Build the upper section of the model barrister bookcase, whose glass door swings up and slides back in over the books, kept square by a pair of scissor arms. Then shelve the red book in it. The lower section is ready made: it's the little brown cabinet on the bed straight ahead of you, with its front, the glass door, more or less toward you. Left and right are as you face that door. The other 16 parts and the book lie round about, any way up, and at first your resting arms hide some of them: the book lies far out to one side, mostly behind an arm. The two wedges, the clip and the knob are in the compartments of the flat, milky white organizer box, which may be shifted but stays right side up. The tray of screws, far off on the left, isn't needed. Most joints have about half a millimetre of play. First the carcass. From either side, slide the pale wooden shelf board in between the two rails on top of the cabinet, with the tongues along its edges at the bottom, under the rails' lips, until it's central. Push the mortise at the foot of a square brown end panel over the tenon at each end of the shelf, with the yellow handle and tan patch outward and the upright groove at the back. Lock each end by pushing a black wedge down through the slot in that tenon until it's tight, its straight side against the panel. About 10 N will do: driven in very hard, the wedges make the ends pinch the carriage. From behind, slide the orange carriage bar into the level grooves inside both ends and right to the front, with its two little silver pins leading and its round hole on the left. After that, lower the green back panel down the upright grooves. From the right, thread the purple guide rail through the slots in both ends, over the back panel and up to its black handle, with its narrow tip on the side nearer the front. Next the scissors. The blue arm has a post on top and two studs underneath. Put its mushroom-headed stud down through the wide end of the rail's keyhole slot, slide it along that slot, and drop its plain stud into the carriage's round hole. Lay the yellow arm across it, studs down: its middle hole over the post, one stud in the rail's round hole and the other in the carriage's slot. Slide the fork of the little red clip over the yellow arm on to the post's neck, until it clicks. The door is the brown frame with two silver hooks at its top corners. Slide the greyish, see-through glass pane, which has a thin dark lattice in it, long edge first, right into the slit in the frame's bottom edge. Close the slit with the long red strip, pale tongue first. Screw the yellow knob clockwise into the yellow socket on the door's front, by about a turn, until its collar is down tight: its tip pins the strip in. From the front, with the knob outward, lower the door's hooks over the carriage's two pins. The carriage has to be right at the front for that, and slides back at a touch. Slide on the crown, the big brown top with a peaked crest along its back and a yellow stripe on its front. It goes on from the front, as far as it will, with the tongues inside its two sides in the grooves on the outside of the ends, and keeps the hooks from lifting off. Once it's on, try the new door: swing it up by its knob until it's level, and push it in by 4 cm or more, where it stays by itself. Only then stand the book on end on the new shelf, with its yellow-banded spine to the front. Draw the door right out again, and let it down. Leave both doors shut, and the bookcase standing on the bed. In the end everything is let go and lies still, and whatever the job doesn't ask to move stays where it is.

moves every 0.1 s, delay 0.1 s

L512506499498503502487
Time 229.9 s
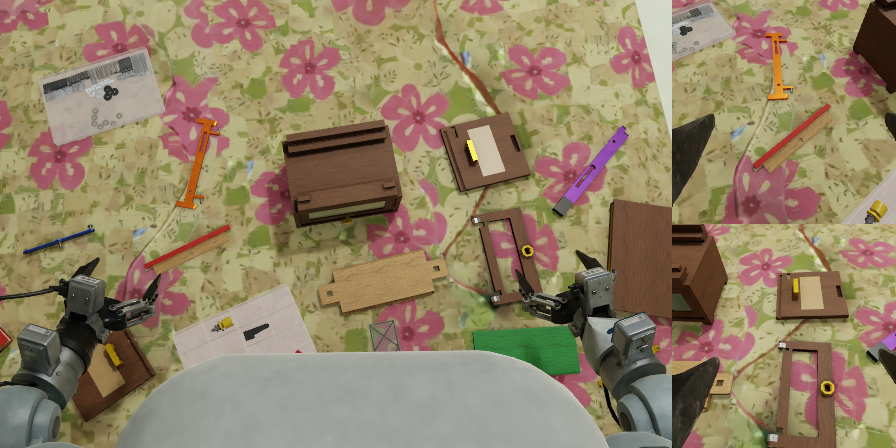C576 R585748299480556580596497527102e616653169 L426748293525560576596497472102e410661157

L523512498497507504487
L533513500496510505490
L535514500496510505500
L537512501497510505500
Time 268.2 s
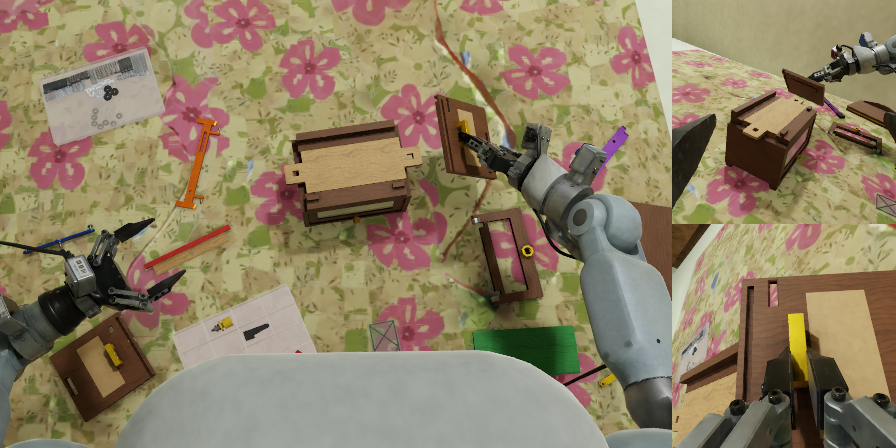C576 R558761357445546570573568512010e602695223 L444731297584505554554483417100e393674187

R485475495497500519491e508495500
R485476495497500519491e512493502
R483482492496498517491
R480482493495497517491
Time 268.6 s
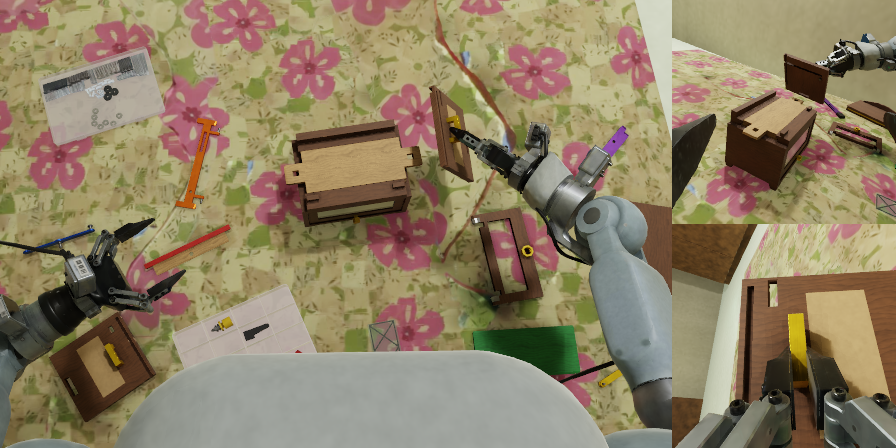C576 R551752355434533567551586508010e603694223 L444731297584505554554483417100e393674187

R483489496496498513491
R489495499498499508491e511493508
R493498499499500506491e517490509
R494501497499498504491
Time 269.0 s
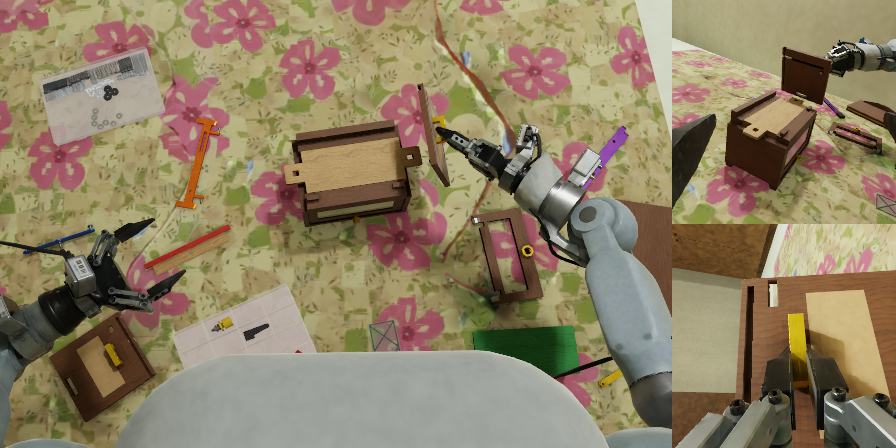C576 R545748353428525564535594504010e604694225 L444731297584505554554483417100e393674187

R492500498499498504491
R494498500499500505491
R493497500499500505491e511492509
R496499499499499503491e517488510
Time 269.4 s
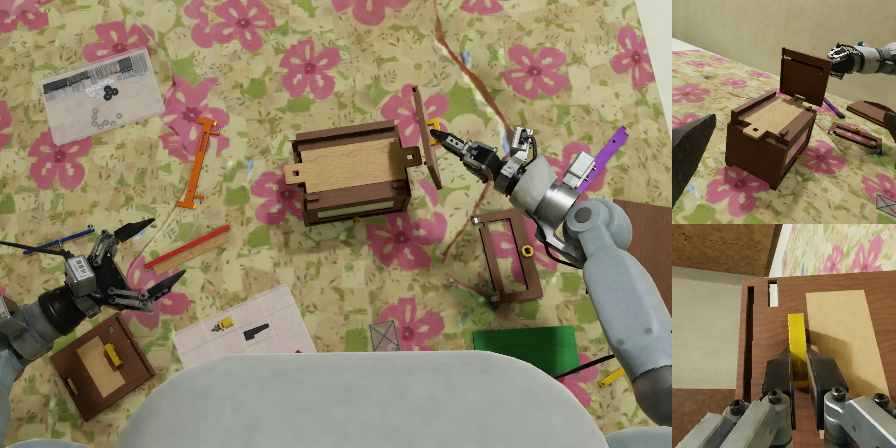C576 R542748352425521563529596502010e606692227 L444731297584505554554483417100e393674187

R499501499
hold
R501498501
R501498501
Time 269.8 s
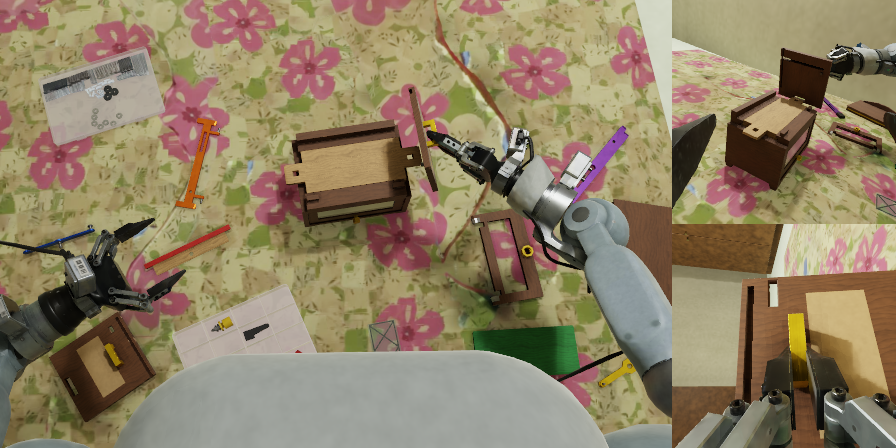C576 R541748352424521562528596502010e609690230 L444731297584505554554483417100e393674187

R501498501
R501498501
R501498501
R501498501
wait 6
L496505495496498501500
L492510491492496503500
L488516484488494505460
L487518480485493507460
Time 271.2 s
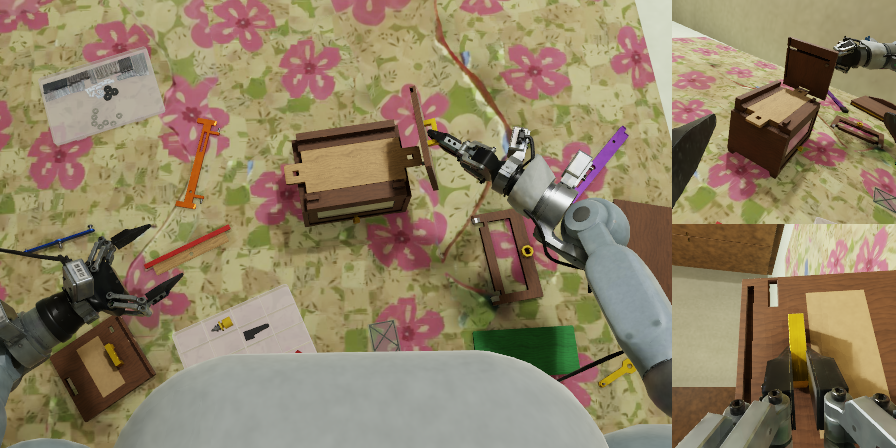C576 R542748352424521562528596502010e609690230 L442734295582511557558478421096e392671183

L486520477484492507460
L486519477485491507462
L486520477484490507474
L486520477484490506486
